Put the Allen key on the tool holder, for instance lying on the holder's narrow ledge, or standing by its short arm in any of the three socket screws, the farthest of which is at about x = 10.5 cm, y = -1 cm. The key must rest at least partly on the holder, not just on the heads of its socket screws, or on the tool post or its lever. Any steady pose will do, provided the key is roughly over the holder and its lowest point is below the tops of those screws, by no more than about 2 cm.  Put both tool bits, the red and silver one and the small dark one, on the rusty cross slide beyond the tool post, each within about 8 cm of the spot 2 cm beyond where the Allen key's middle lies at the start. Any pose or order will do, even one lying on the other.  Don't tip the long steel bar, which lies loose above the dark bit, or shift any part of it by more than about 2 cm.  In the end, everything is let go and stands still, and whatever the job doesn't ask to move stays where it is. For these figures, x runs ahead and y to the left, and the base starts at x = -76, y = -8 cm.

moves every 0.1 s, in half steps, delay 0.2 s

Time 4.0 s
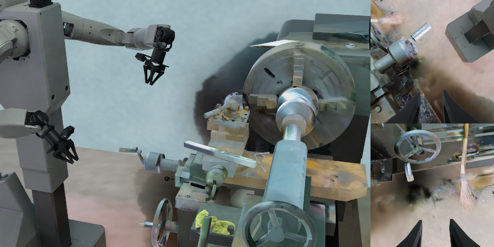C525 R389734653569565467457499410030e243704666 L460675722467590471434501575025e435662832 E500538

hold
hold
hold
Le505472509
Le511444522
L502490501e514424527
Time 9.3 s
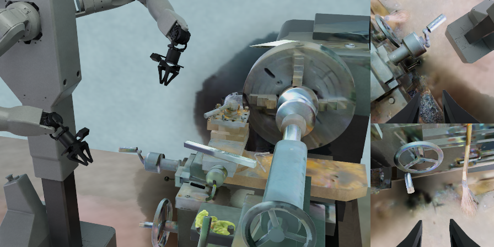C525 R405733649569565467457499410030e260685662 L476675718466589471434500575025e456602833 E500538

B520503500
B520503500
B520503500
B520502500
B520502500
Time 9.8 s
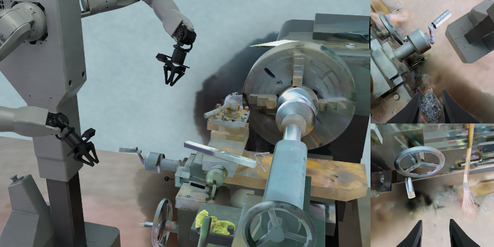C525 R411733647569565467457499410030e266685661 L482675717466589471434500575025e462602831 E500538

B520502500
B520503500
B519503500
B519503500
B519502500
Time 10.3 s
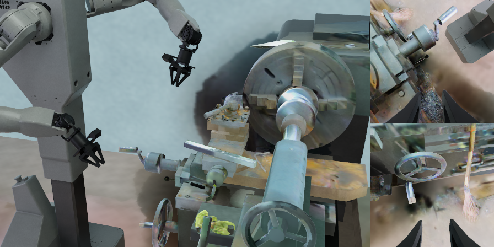C525 R417733646569565467457499410030e272685659 L488675715466589471434500575025e469602830 E500538

B520502500
B520502500
B520503500
B520503500
B520503500
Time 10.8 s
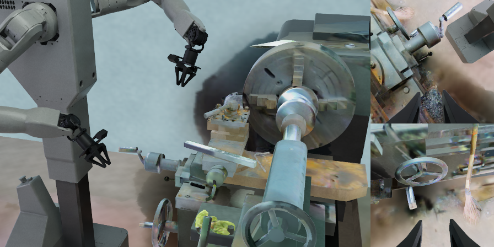C525 R423733645569565467457499410030e278685658 L494675714466589471434500575025e475602829 E500538

B520502500
B520502500
B520502500
B520503500
B519503500
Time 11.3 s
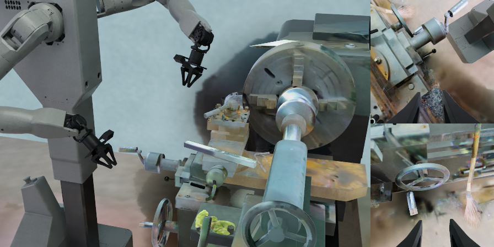C525 R429733643569565467457499410030e284685657 L500675713466589471434500575025e481602827 E500538

B519503500
B519503500
B520502500
B520502500
B520502500
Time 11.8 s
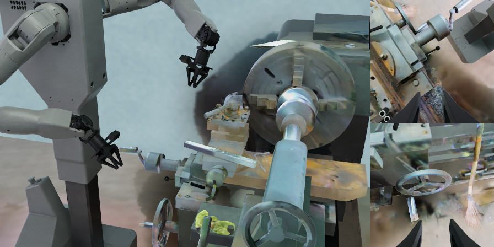C525 R435733642569565467457499410030e290685655 L506675711466589471434500575025e487602826 E500538

B520502500
B520503500
B520503500
B520503500
B520503500
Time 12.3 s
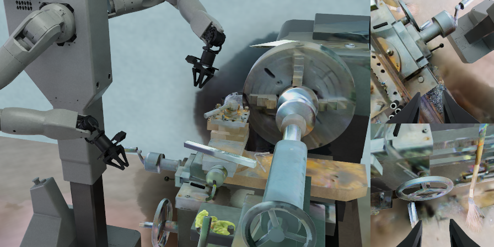C525 R441733641569565467457499410030e297685654 L513675710466589471434500575025e493602825 E500538

B520502500
B519502500
B519502500
B519503500
B520503500
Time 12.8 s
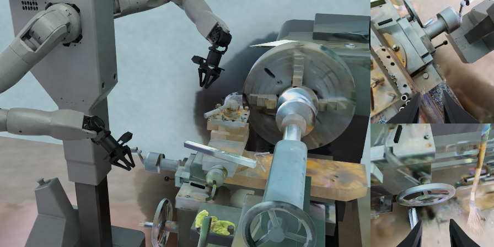C525 R448733639569565467457499410030e303685653 L519675709466589471434500575025e499602823 E500538

B520503500
B520502500
B520502500
B520502500
B520503500
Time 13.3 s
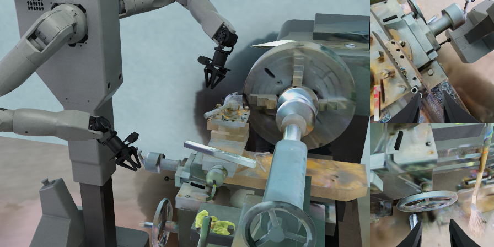C525 R454733638569565467457499410030e309685651 L525675707466589471434500575025e505602822 E500538

B520503500
B520503500
B519503500
B519502500
B519502500
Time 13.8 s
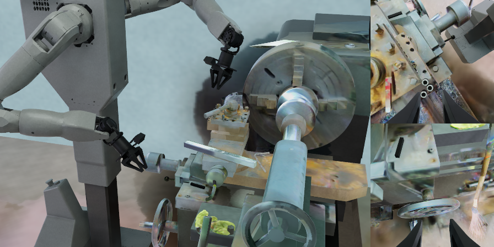C525 R460733637569565467457499410030e315685650 L531675706466589471434500575025e511602821 E500538

B520502500
B520502500
B520503500
B520503500
B520503500
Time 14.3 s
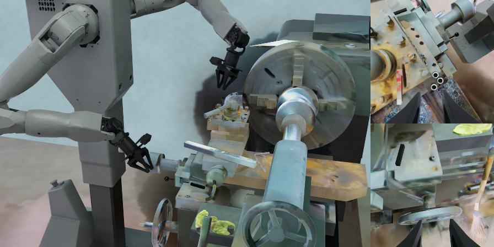C525 R466733635569565467457499410030e321685649 L537675704466589471434500575025e517602819 E500538

B520503500
B520502500
B520502500
B520502500
B520503500
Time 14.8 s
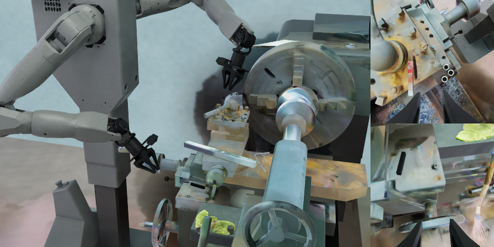C525 R472733634569565467457499410030e327685647 L543675703466589471434500575025e524602818 E500538

B519503500
B519503500
B519502500
B520502500
B520502500
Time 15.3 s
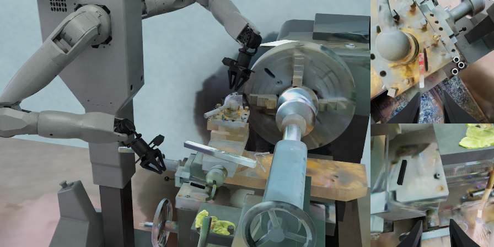C525 R478733633569565467457499410030e333685646 L549675702466589471434500575025e530602817 E500538

B520503500
B515502500
B510502500
B505502500
hold
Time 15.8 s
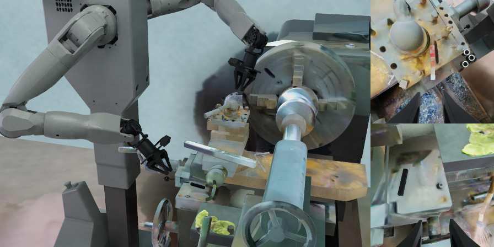C525 R484733631569565467457499410030e339685645 L555675700466589471434500575025e535602815 E500538

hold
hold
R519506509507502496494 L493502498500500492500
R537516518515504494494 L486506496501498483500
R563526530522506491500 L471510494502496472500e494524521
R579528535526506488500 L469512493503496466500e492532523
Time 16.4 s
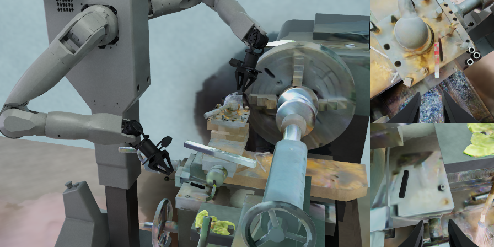C525 R486735632569565468456501410026e342687646 L556676700470591470434503575025e536603815 E500538

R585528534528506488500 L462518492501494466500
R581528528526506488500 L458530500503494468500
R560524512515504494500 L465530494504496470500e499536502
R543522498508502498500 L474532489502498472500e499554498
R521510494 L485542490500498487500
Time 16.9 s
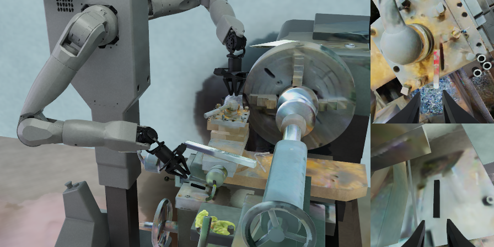C525 R503743639573565478454523415024e354698653 L549680697500596471435522572025e535607818 E500538

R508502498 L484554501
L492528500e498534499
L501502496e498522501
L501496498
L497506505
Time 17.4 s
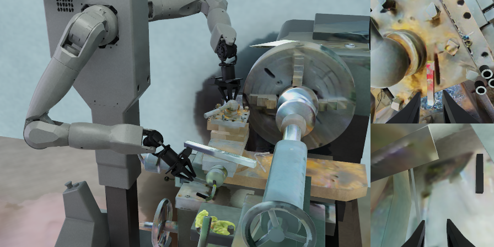C525 R507746639573565479454526415024e359701654 L547687695509595471436528572025e535616818 E500538

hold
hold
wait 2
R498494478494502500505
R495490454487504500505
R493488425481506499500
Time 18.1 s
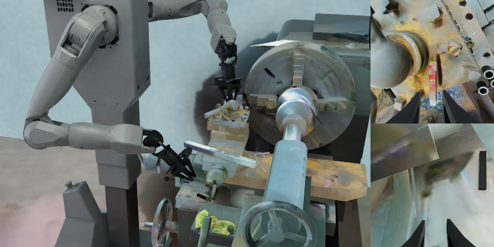C525 R507746639573565479453526415025e359701654 L547688695509595471436528572025e535617818 E500538

R494488408475508501500
R505502430482506501500
R515512458492502500500
R516508483
R511498495
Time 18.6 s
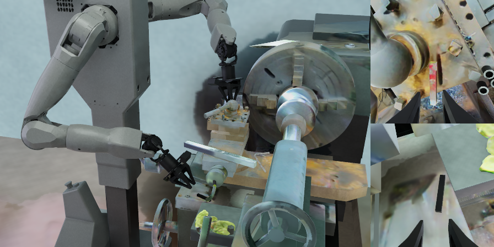C525 R506745623572561467449514415028e359700649 L547688695509595471436528572025e535617818 E500538

R504496499
hold
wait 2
R509504495 L499506498499498498500
R517510493498498501500 L499514498
R522514489 L499520498e494544500
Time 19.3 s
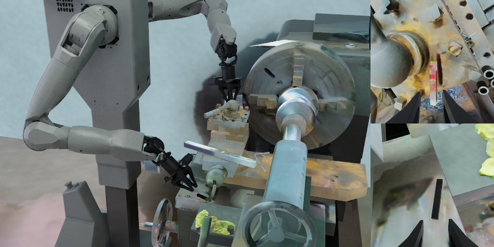C525 R508746622572561467449514415028e362700648 L547688695509595472436528572025e535618818 E500538

R525512486500498500500 L499522496e492556500
R523512485 L497528497
R519512488 L495534504
R514510492 L499522502e492538500
R511508495 L501510498e491540498
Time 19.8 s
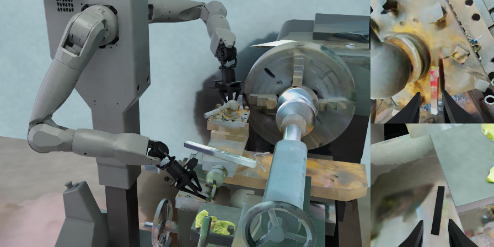C525 R513750619572561468450513414028e366702647 L547692695510595471436528571025e534626817 E500538

R507504496500500500473 L498514499500498500476
R503500497500500500473 L489520505503498503476
R502498499500500500486 L498502501500500500489
R500498500501500502492 L498500501500500500493
R500498500501500502492 L500500500500500500493
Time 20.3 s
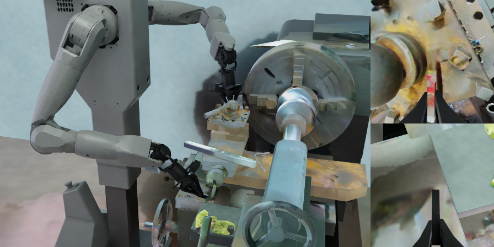C525 R515751618572561468450514414009e368703646 L547694694511595471435529571009e533631818 E500538

R500498500500500500492 L500500500500500500493
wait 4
R495492497 L495484506
R492486494 L491470511
R484478494 L490446522
R477474492 L495428526e492478529
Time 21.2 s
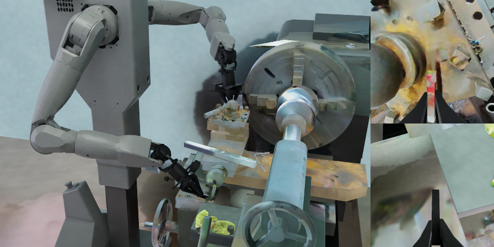C525 R515751619573561468451514414009e368702646 L546694695510595471435528571009e532631818 E500538

R469474493 L520416527494490508493e487482535
R463472494 L539422526490480517493
R458470498 L561448516489470526493
R453468497 L578464502488464529493
R454466499 L581486462491466526493
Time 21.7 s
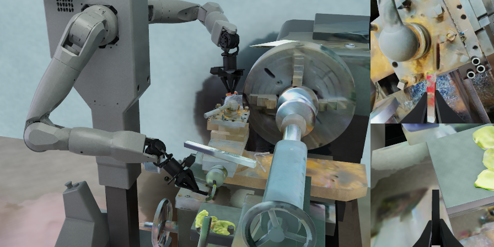C525 R509744617573561468451514414009e362699645 L549678700503595468427524564009e531628823 E500538

R453464497 L571504429495470520493
R462458499499494502492 L558512398500478515493
R468454497497490503493 L548512384500482513493
R480446495495486506493 L552516385502480508493
R490440495495484506492 L555524388504476507493e528496373
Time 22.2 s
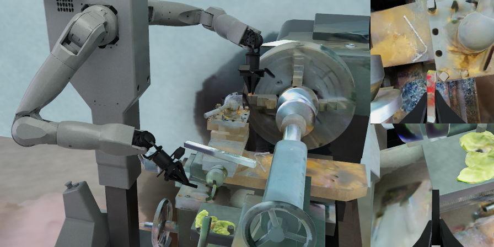C525 R500735616573561469452513413009e353693642 L568677689496593464409512541009e534631812 E500538

R499438498495480504492 L540552403510476505493e519500380
R503436497495478504492 L528570417515476502493
R505436496495478504492 L513566436516480497493
R505436494495478506493 L499564454515484500493
R505438496495478506493 L492566473515486500493
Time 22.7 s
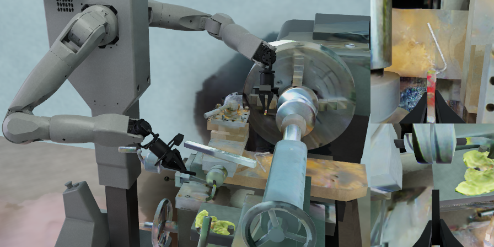C525 R499721615575563478466508406009e350686631 L579689669499596471402506521009e539633786 E500538

R507436496493478504492 L497566484514486498493
R512440499493476504492e514432406 L500550487514486498493
R515442502495474506493e519420394 L519522478510486491493
R521444502494470508493e530410387 L509520468508490491493
R527440498492468507492e540406388 L498540473511490495493
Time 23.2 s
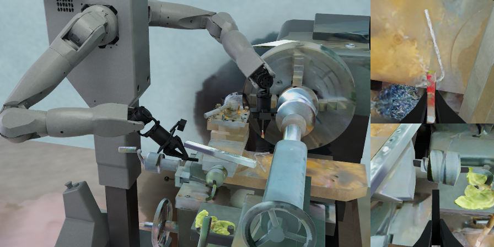C525 R501707614575565489482504402009e352676616 L578710666502599484400503508009e540630773 E500538

R534448503493466506493e548388394 L498566478512490497493
R538454503493466506493e556386400 L498580480512490499493
R544458502493466506493e566390404 L502580485508494500493
R550458500495468504493e573402408 L498574486e473564466
R554466501494470502493e577414415 L502556487e479560479
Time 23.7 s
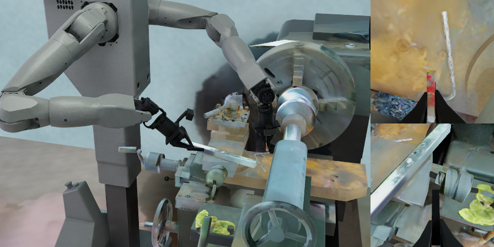C525 R506698615573569505506501400009e360657595 L581724661507599492400507499009e538630759 E500538

R554474501495470504493e581420422 L512548490e484550482
R557476502495470504493e583432434 L504540499e489538491
R563472501496470501493e582458451 L505522494e493532496
R568472503496468501493e582488466 L495510491e499524502
R574472505496462501492e584512475 L493502492e502518506
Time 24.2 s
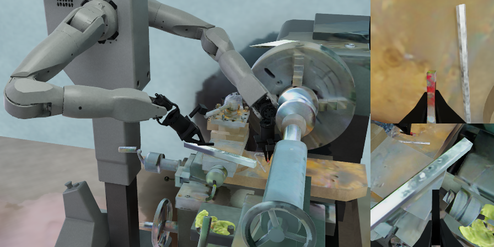C525 R515695617568571519527500404009e374641581 L583737661507600494400507499009e532642752 E500538

R581472506497458503493e594528481 L492500494498502501514e503516510
R588470510495454504493e604540486 L495500497498500501513e503516512
R598470515495450504493e620550490 L490480503500500500511e511506524
R605472524495446506493e636556494 L486460508e531460528
R613472532493442506493e651560498 L485424506e553398531
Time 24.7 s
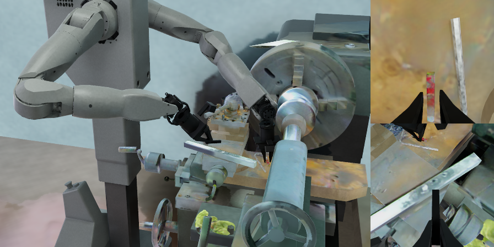C525 R522693618564572528540499409009e383641579 L582737659507599493400507500019e530644753 E500538

R621472538492438509493e668546503 L493388504e552370527
R629470548490434509493e686546508 L504350499489508497500e547380553
R636472558490432509493e701544512 L501334504483516499500e542398579
R641472569487428512493e716540518 L504340515475524499500
R646474578485426513493e728536523 L511360524469528501500
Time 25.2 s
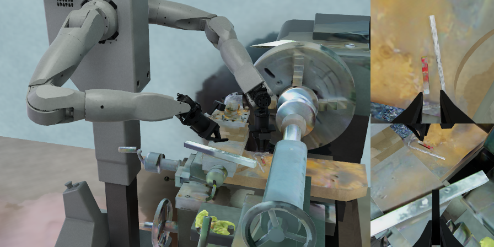C525 R530693621558573536554500416009e392646579 L575721660504599490400504504019e537629761 E500538

R651474589483426513493e738532529 L502376543472528504500
R654474599483424513493e746526534 L500378550471528502500e503478618
R654476607481424514493e752518541 L497398576477524500500e492498629
R656474613479424512493e758512548 L492424602481520499500e483504640
R658474619477424513493e759504553 L482464639490518503500e475504651
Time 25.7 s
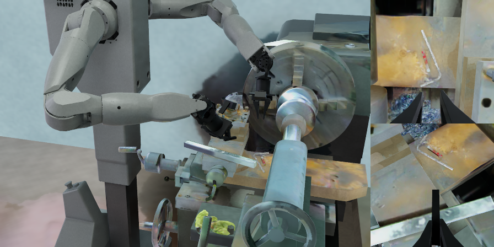C525 R539694625549575545567500426009e406651581 L574689666496594467404505526019e542615784 E500538

R657474623477424513493e760496562 L481468649492516500500e464508656
R652474622476426511493e755488567 L485460654492516500500e454504657
R647474624474428512493e748482571 L484456659491516498500e446504657
R638474616476432511493e734476573 L485460654493514498500e439504649
R628472609476438509493e715470573 L482468653493514498500e435506640
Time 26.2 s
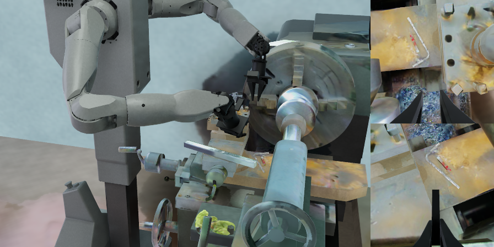C525 R551695635537578551581501441009e425655585 L570681690490592461407505537019e537616811 E500538

R614472596479446508493e689468568 L485476625496512499500e443508612
R598472584481454506493e660468564 L491480596496508499500e452508585
R577472565487466504493e625472551 L499488552
R558474550490476501493e587478539 L500494515
R535474527497490497493 L498494494
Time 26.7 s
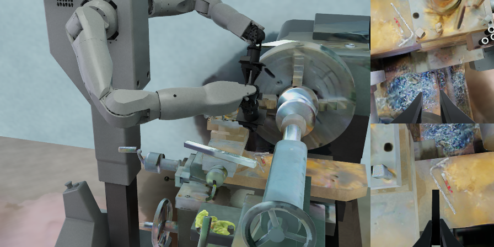C525 R565695647518584552594501465009e449654592 L568676715486590459410506544019e527617833 E500538

R509486510 L498492492
R498502492 L500492494
R496504495 L501494498
L501496498
hold
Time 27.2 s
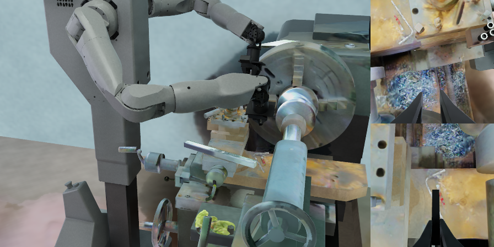C525 R572692653515585550596499473009e459652597 L568676716487590458411507544019e526617835 E500538

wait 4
R506516505500500494493
R512532511502498487493
R521564521505498480493
R524586526505498476493
R526600532505496474493
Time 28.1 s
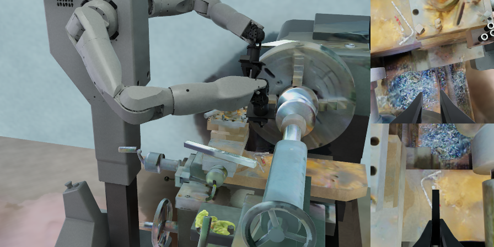C525 R574695653521583551596493473009e458654598 L568676716487590458411507544019e526617835 E500538

R523604537507494473493
R524596526505498480493
R520590517503500489493
R521576506
R524564503
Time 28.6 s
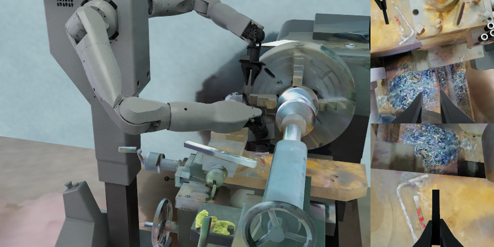C525 R580719657536576555593474475009e455665605 L568676716487590458411507544019e526617835 E500538

R527544500
R527534500
R521522502
R516512506
R509504508
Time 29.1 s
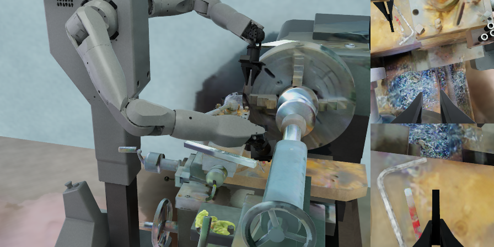C525 R584733656537575555593474474009e458670611 L568676716487590458411507544019e526617835 E500538

R504500507
R504498505500500500514
R504498505500500500514
R502498506500500500512
R502498506
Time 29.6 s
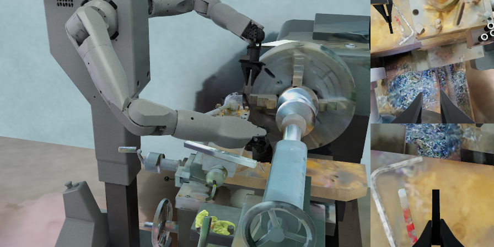C525 R585734656537575555593473474014e460670613 L568676716487590458411507544019e526617835 E500538

R503496503
R503496503
hold
hold
hold
